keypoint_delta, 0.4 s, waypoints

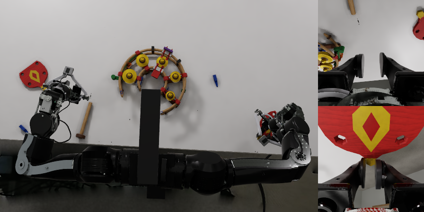R 375 1466 103, -39 86 -32, 62 -1 -79, 16. L -311 1411 288, 12 89 44, -96 -1 29, 31. Camera 1560, 0 99 15, 100 0 0

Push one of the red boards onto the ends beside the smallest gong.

R503454501507501494487502518 L500500500496500501504500499
